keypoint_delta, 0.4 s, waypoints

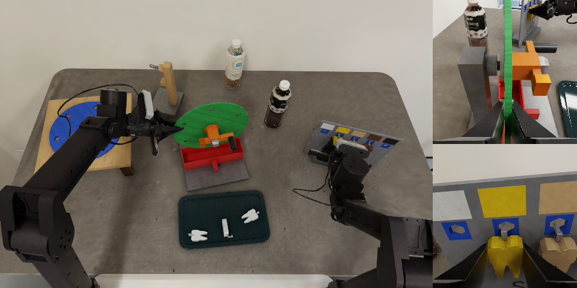R 371 740 433, 21 28 94, 96 11 -25, 31. L -94 665 430, 90 38 21, 23 -1 -97, 5. Camera 873, 1 87 50, 100 -1 0

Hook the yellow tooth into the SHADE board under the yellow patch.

R502507500509500498488497504 L500500500499500503502500493
